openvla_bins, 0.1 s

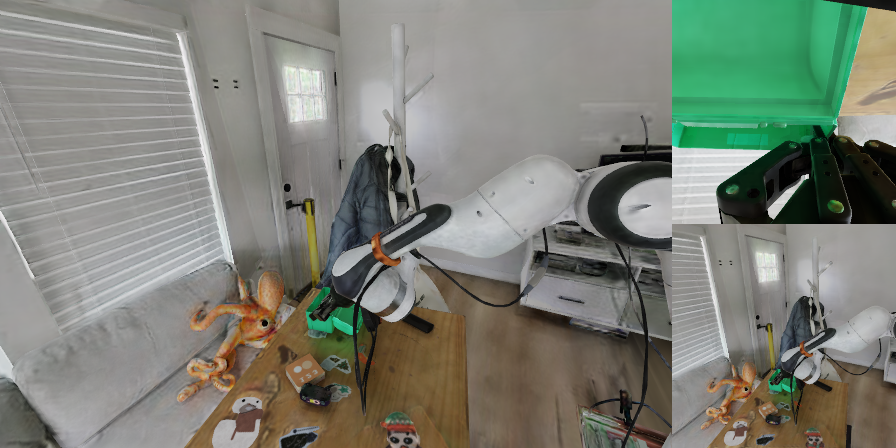R -60 254 793, -62 61 49, -35 33 -87, 4. Camera 578, -6 -93 -36

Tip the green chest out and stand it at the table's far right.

128 128 128 128 128 128 1
